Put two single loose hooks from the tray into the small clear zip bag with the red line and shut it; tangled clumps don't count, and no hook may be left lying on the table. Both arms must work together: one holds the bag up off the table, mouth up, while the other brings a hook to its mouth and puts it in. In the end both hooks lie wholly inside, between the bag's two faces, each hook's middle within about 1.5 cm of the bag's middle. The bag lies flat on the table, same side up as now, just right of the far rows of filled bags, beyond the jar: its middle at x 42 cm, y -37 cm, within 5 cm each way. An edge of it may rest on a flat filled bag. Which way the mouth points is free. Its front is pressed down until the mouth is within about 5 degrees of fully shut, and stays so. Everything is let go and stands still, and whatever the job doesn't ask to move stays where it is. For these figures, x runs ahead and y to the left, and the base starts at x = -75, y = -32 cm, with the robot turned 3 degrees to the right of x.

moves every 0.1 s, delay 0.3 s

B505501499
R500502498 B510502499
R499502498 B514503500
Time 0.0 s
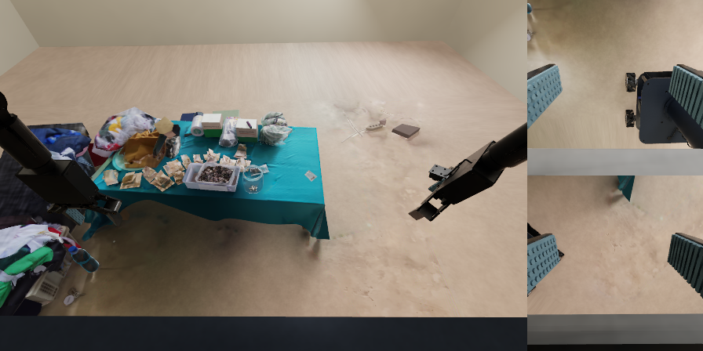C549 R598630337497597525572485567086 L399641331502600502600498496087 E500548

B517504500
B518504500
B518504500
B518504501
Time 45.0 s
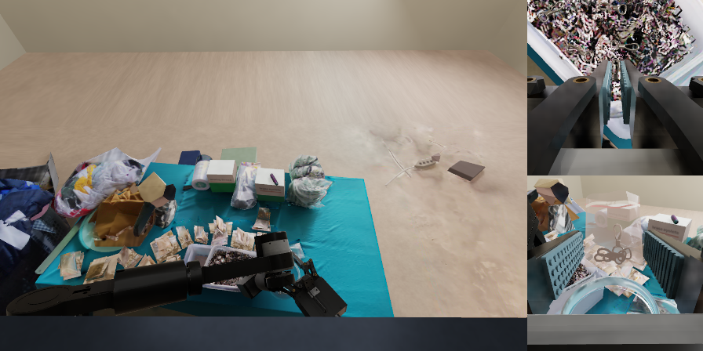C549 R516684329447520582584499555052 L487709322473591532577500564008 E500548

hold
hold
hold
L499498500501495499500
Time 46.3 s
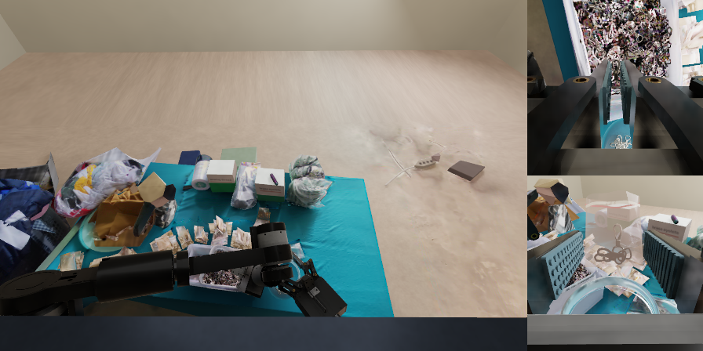C549 R516684329447520582584499555052 L486699321475591532531476592008 E500548

L500482502508471489500
L501482502508471489500
R498500500500499500500 L501482502508471489500
R496500500 L502482503508471489500
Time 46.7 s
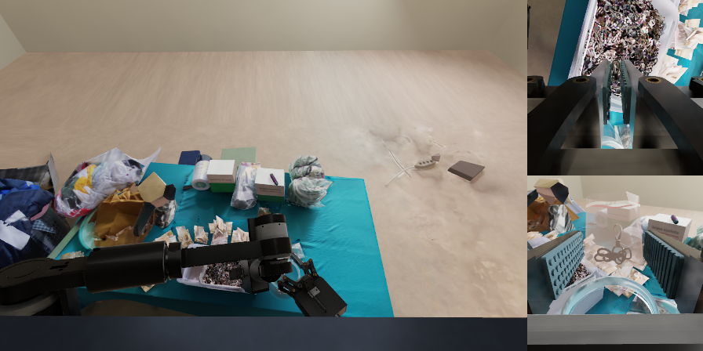C549 R516684329447520582584499555052 L485690321475591533476462589008 E500548

R494501500501499498500 L502483505508471489500
R492501500501498497500 L502483505508471489500
R487500501502497498500 L503483506507471489500
R484500501502497497500 L504482508507471489500
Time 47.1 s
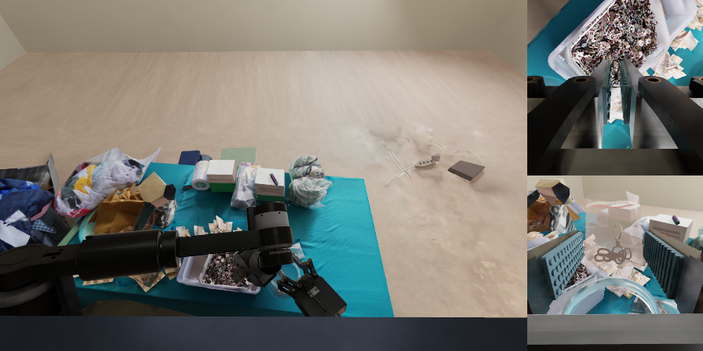C549 R515683330446520582583499556052 L486682322476591533433460562008 E500548

R481500501502497496500 L504483510508471489500
R479500501503496496500 L505484511508471489500
R480500501503496497500 L507486513507471489500
R483500501502497497500 L508488515507471489500
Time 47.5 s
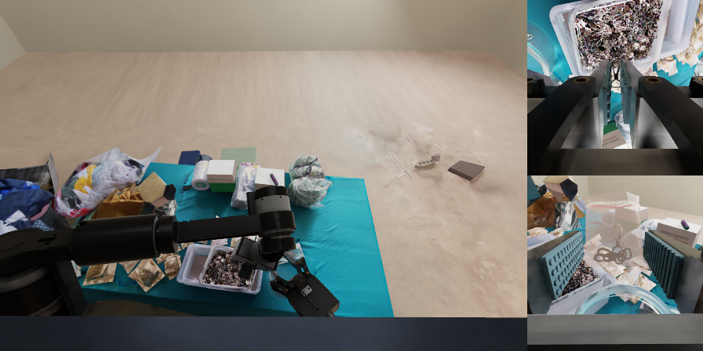C549 R509683330443521580581493559052 L488674325477592533407470520008 E500548

R486500501502498497500 L510494515508471489500
R489500501501498498500 L512500514507471489500
R493500500 L509502509505480492500
R495500500501499499500 L506503505503488495500
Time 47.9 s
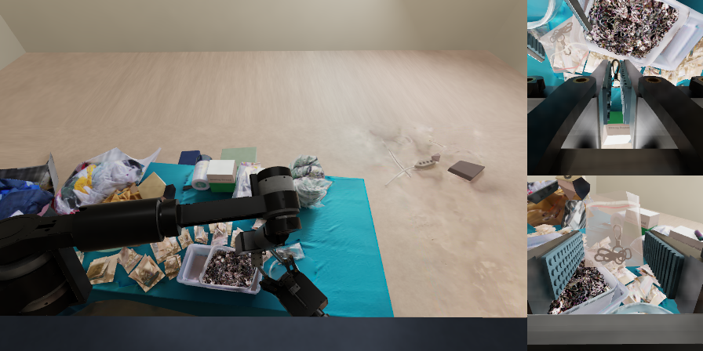C549 R501683330441521578577487562052 L490669330478592533405487472008 E500548

R497500500 L503502502501494498500
hold
hold
hold
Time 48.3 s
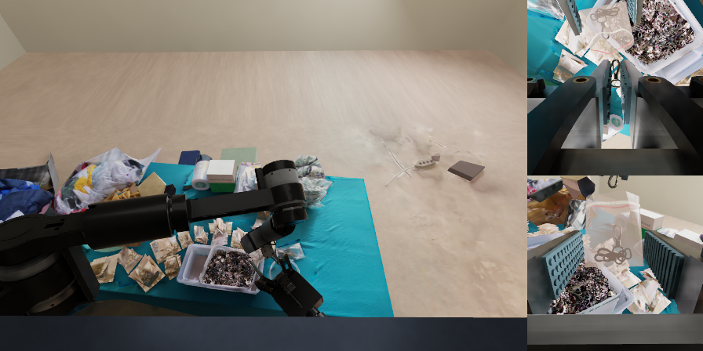C549 R498683330440521577576485564052 L493670334478592533416500446008 E500548

hold
L501503498501500500500
L501506496503500500500
L502508495503500500500
L503509495502499500500
L503507496
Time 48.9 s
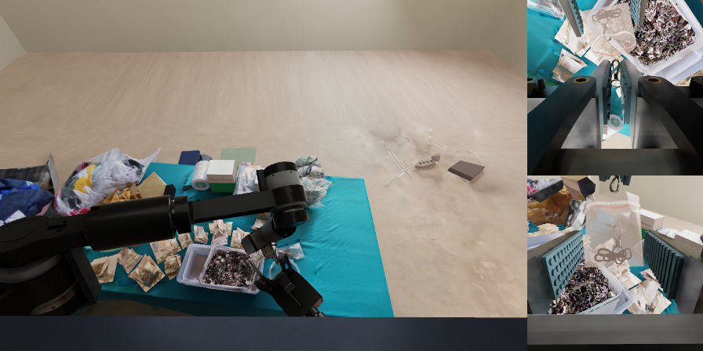C549 R498683330439521577576485564052 L493670334478592533416500445008 E500548

L502506497
L501504498
hold
hold
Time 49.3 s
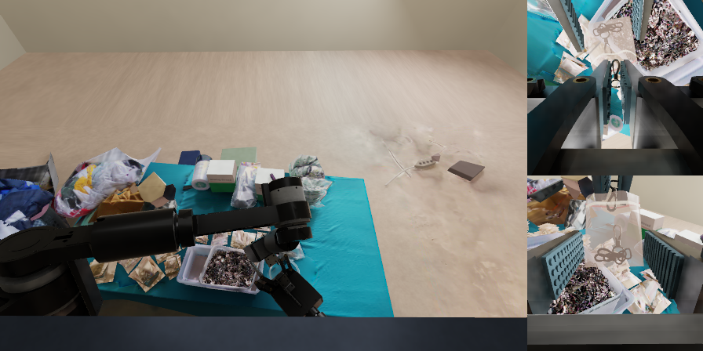C549 R498683330439521577575485564052 L495674332478591536416502445008 E500548

hold
L499501500
L498501499
L499501499
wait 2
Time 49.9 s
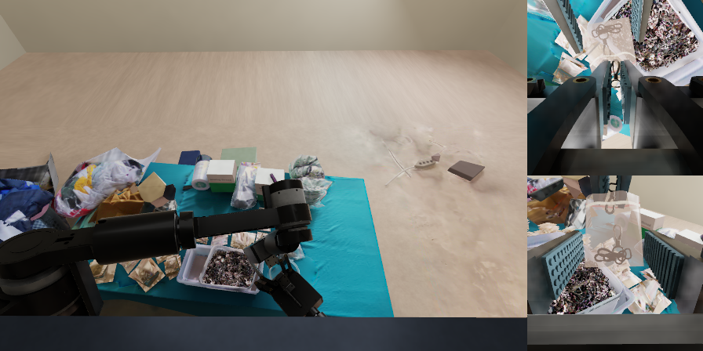C549 R498684330439521577575484564052 L495674331478590536417502445008 E500548

hold
L499500501500500500514
L499500501500500500509
L500500500500500500507
L500500500500500500505
L500500500500500500505
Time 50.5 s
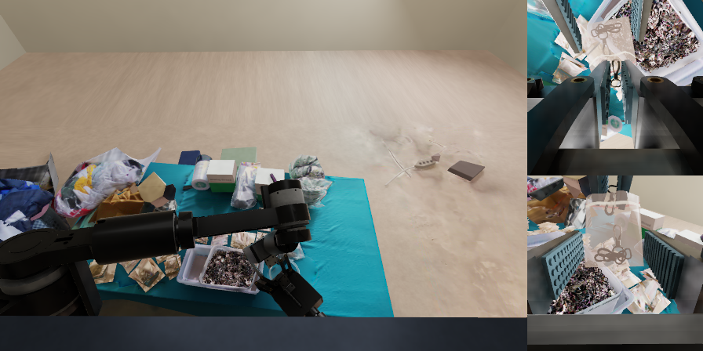C549 R498684330439521577575484564052 L495675332478590536417502445009 E500548

L500501500500500500505
L500501500500500500505
L500500500500500500505
L500500500500500500505
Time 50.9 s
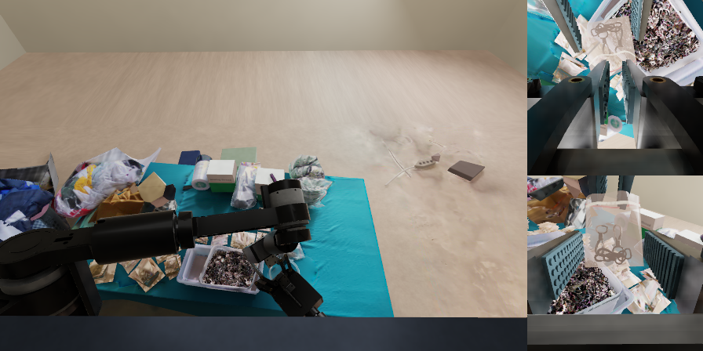C549 R498684330439521577575484564052 L495675332478590537417502445011 E500548

L500500500500500500505
L499496502500500500505
L497493504500500500505
L490487505500500500505
L484481506
R503501505499498500500 L469487499
R506502509498497500500 L457494490
R513503520498493499500 L452497488
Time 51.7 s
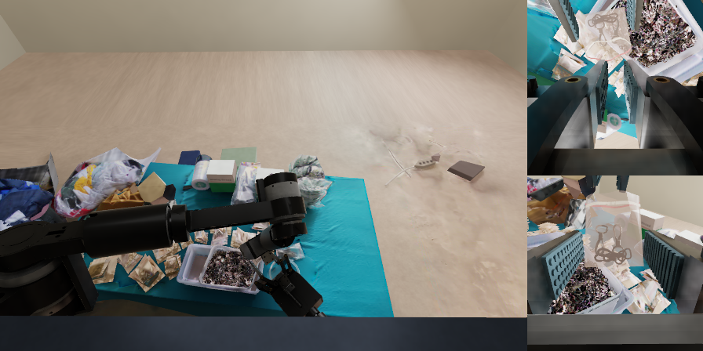C549 R498683330439521577575484564052 L492670333478591536417502445014 E500548

R518504528497489499500 L452497488
R523503535497487498500 L460497490
R525504538497486498500 L468497492
R526504540497485497500 L478498494
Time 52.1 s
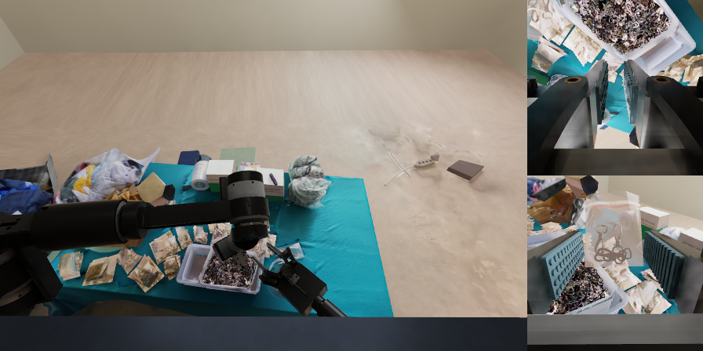C549 R500684334435523572571488569052 L477667329478591536416502445014 E500548

R526504540498484496500 L486499497
R525506539498484496500 L494500499
R526508540497485495500 L498500500
R523513534494488491500
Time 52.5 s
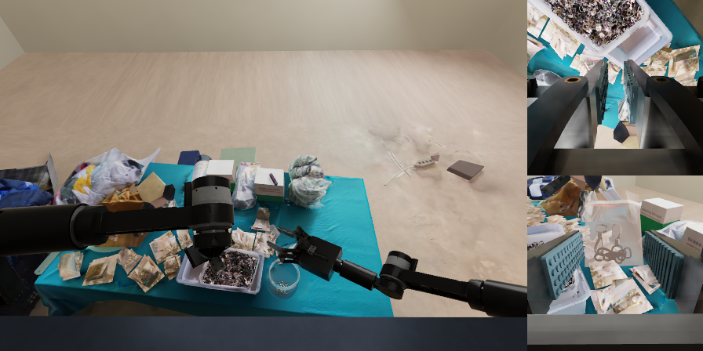C549 R511686351421529553555495584052 L463666325478591536417502445014 E500548

R524522531492492486500
R522530524490498480500
R518535516489503476500
R514533510491504477500
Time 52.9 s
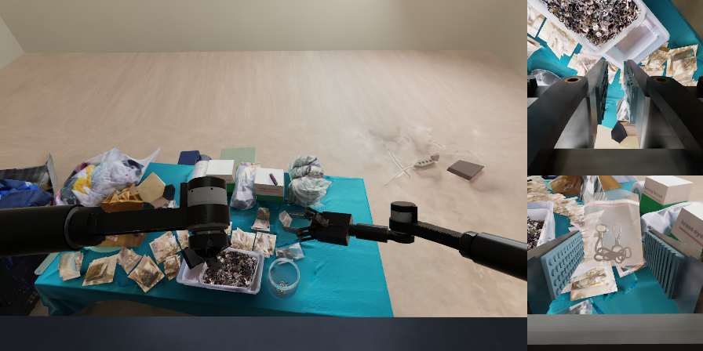C549 R523692367416542535539500592052 L462666325478591536417502445014 E500548

R507520505496502485500
R506521505496503485500
R506518503496503488500
R507520503496501485500
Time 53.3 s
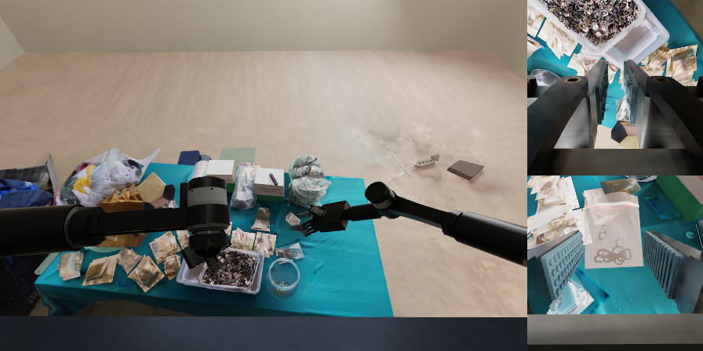C549 R531706373435570529544504590052 L462666325478591536417502445014 E500548

R511531504491506480500
R506527503495503485500
R500519500498500493500
R499514499
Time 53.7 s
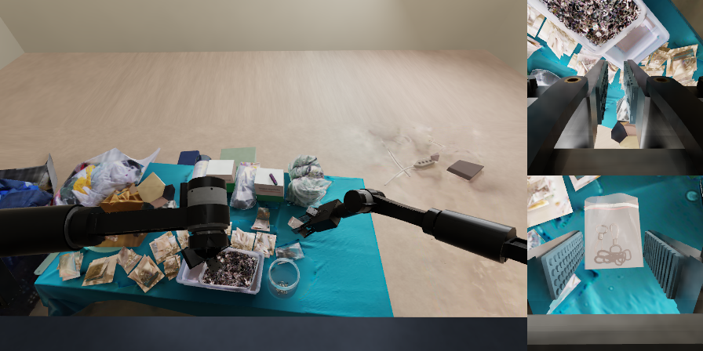C549 R535714374451583526550502586052 L462666325478591536417502445014 E500548

R499511500
R499506500
R499501499
hold
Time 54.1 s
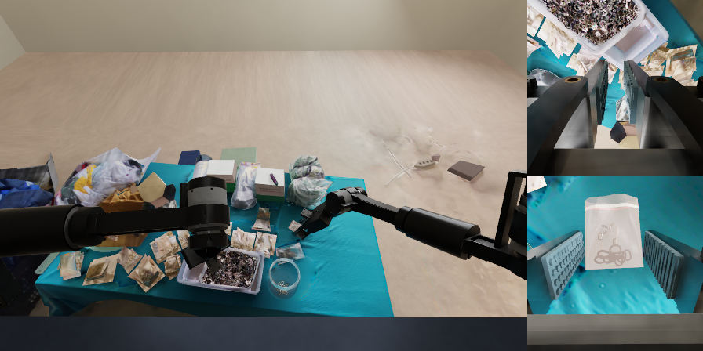C549 R536722376464591523553499585052 L462666325478591536417502445014 E500548

hold
hold
hold
R500501500500500500514
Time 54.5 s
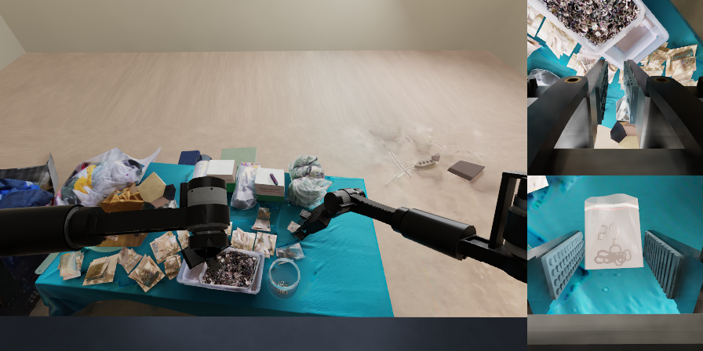C549 R535723375464590523552499585052 L462666325478591536417502445014 E500548

R500501500500500500512
R499500500500500500510
hold
hold
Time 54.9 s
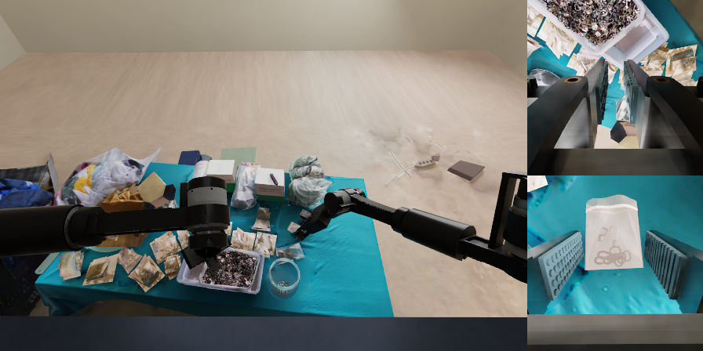C549 R535724375464590523552499585054 L462666325478591536417502445014 E500548

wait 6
R501495500
R502490499
R502480498
R505472499
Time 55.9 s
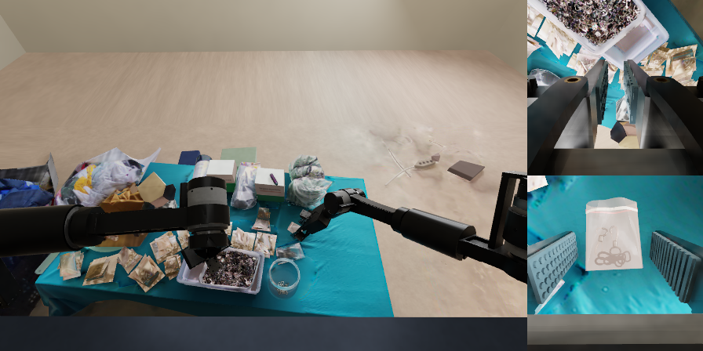C549 R535723375464590523552499585062 L462666325478591536417502445014 E500548

R506478500
R504485501
R502493500
hold
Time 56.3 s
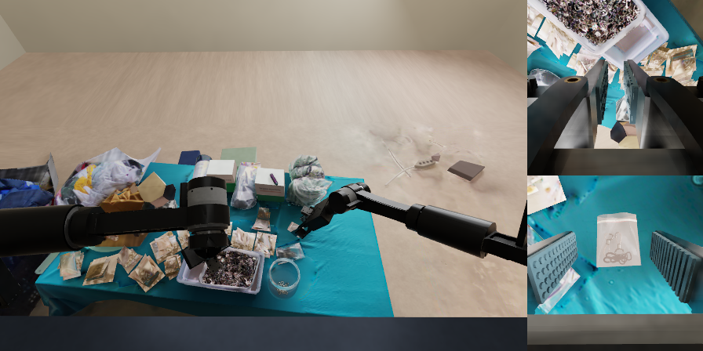C549 R536715374464590523553500585062 L462666325478591536417502445014 E500548

hold
hold
hold
R495501503500500500495
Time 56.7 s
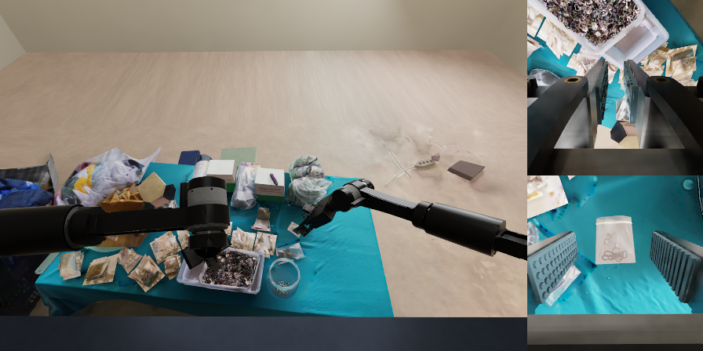C549 R536712374464590523552499585062 L462666325478591536417502445014 E500548

R491501506500500500495
R489500507500500500495
R486500508500500500493
R486502508500500500493
R488504507500500500493
R491508504500500500493
